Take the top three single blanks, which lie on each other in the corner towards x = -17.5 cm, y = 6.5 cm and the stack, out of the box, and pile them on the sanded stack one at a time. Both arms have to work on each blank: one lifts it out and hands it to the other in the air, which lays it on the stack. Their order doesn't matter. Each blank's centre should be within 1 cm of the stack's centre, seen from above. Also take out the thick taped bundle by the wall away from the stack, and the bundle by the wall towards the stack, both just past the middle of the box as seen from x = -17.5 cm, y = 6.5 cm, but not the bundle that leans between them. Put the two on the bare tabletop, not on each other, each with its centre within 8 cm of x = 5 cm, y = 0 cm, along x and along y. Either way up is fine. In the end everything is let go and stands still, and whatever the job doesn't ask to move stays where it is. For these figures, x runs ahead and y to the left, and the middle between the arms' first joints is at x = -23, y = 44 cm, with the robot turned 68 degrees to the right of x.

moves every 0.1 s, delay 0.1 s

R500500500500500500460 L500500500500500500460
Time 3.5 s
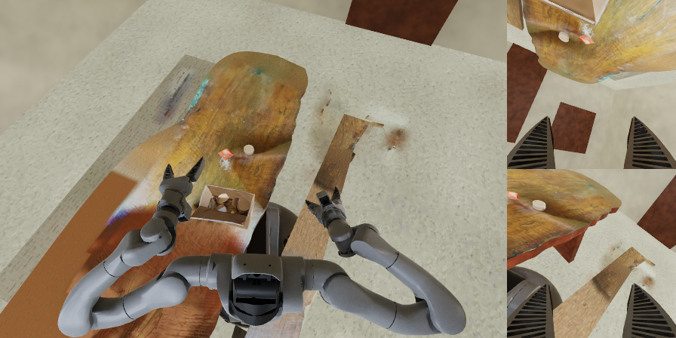C559 R568784385501565576589465529119e627741272 L438732393504536593404528493119e376735262

R500500500500500500460 L500500500500500500460
R500500500500500500460 L500500500500500500460
R500500500500500500485 L500500500500500500480
R500500500500500500494 L500500500500500500490
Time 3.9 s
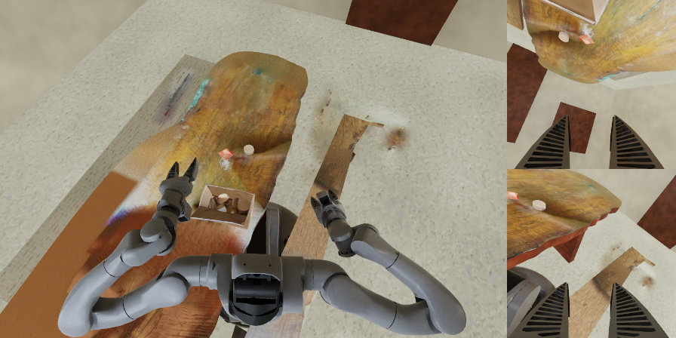C559 R568784385501565576589465529062e627741272 L438732393504536593404528493060e376735262

hold
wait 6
L501500500e500501501
L504499501500501498500e499503502
L509499502500502495500e499507505
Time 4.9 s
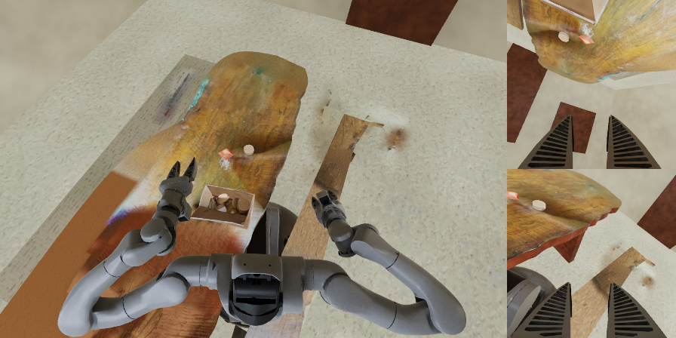C559 R568784385501565576589465529059e627741272 L438732393504536593404528493054e376735263

L514498503500503492500e498510508
L518494503501504490500e497513511
L521492503501505489500e497515514
L525489504501506487500e496516518
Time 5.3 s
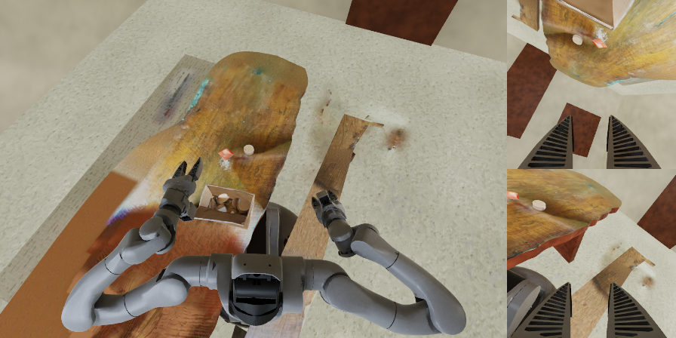C559 R568784385501565576589465529059e627741272 L445732394513536592408539497054e375739266

L529486504501507486500e496516522
L532483503501508485500e495516525
L535481502500509484500e496516528
L537479501500510484500e496514532
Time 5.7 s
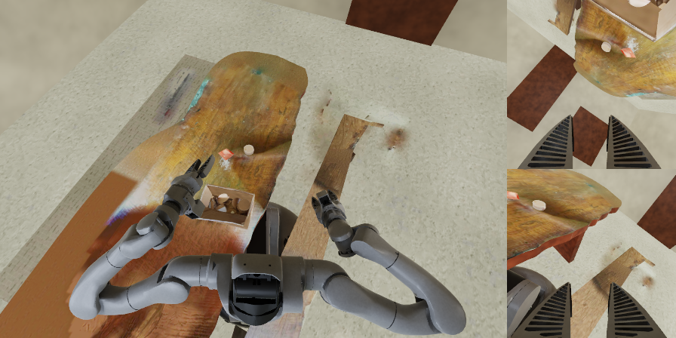C559 R568784385501565576589465529059e627741272 L457729394530534589418557506054e374745275

L539476500500511485500e496513535
L541474498499511485500e496510538
L542472496499512486500e497506540
L542471494499512487500e498503540
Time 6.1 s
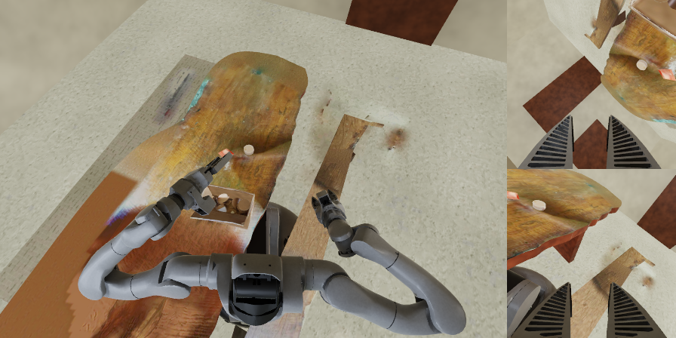C559 R568784385501565576589465529059e627741272 L475723393551529581434573515054e373750290

L541472491497512488500e499500541
L541473489496512489500e499495541
L539473489497512490500e500492540
L537476488496512492500e501488538
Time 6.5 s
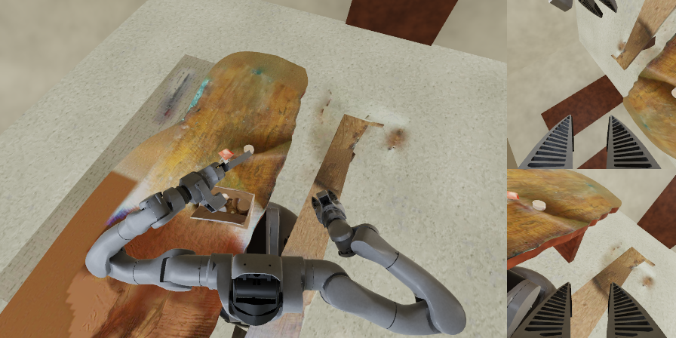C559 R568784385501565576589465529059e627741272 L493715388569525567450584520054e373749306

L535479487494511494500e501483538
L533480487494510495500e502478536
L530481487495508497500e502476532
L527486489494507498500e503474529
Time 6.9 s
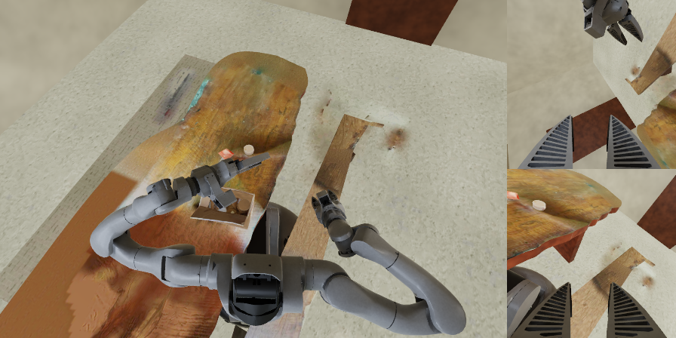C559 R568784385501565576589465529059e627741272 L508710382581527552460590517054e374743321

L524487490494506499500e503472525
L522491491493505500500e503471521
L518492493494503501500e504470518
L515494495494502501500e504472514
